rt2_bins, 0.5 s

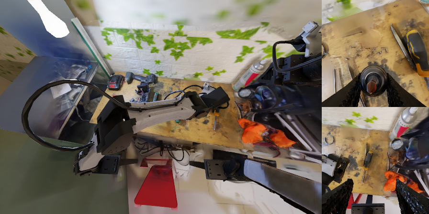R 275 -359 296, 44 0 -90, -3 -100 -1, 71. L 312 -195 72, 59 -29 -76, -48 -87 -4, 39. Camera 34 -15 561, 45 5 -89, 4 -100 -3

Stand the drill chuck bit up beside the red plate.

0 128 128 128 128 128 128 65 125 175 141 127 128 128 254
